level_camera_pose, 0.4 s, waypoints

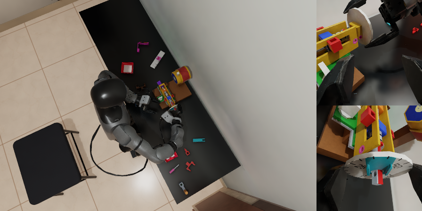R 92 1158 319, -6 39 92, 62 -71 34, 76. L -9 1150 318, 92 25 -30, -31 0 -95, 60. Camera 1257, 0 96 28, 100 0 0
R523790330494539592562429534076 L498787330592525470469500405060

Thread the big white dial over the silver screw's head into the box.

R523789330494537593562429533035 L498787330592525471470501405060
